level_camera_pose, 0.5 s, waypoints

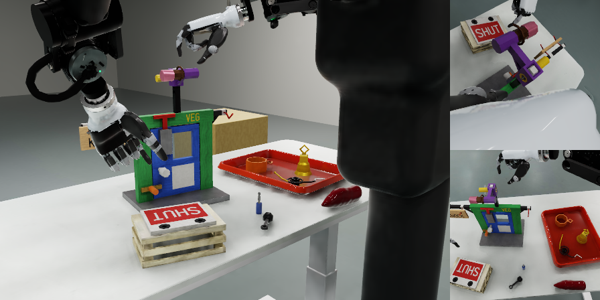R -87 39 1045, -40 75 -53, -91 -38 15, 42, tips -28 99 193, -36 169 215, -42 112 160, -63 117 152, -84 123 145. L -129 213 743, 78 62 7, -38 39 84, 91, tips 20 94 186, 17 215 187, 32 129 148, 54 134 141, 75 138 136. Camera 391, 0 25 97, 100 0 0
R478510511460575447409462515042t500500500i500500500m500500500r500500500l500500500 L468553436578562507462539584091t500500500i500500500m500500500r500500500l500500500

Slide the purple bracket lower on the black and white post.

R476509500480598490407478471029t500503500i499495500
